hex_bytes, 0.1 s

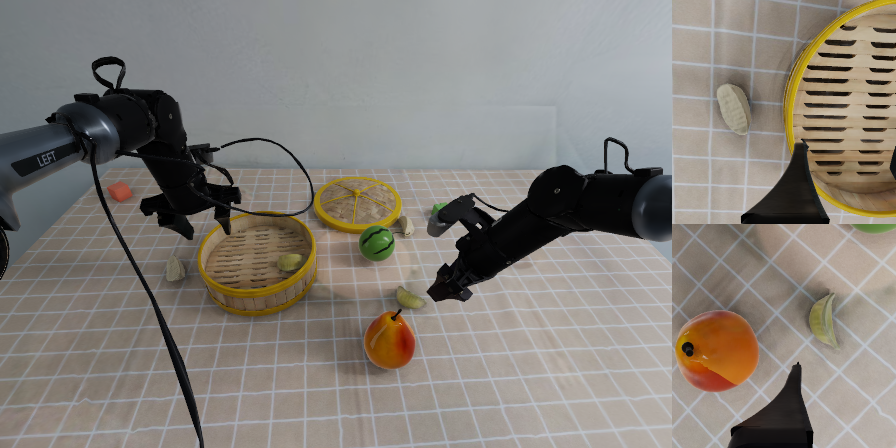R 184 414 338, -35 91 20, 68 10 73, 67. L -213 374 415, 4 98 19, 99 -7 14, 56. Camera 502, 1 66 75, 100 -2 0

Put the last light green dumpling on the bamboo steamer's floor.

83480E89083C7EA7C455F82875381F8127EF77A5A4
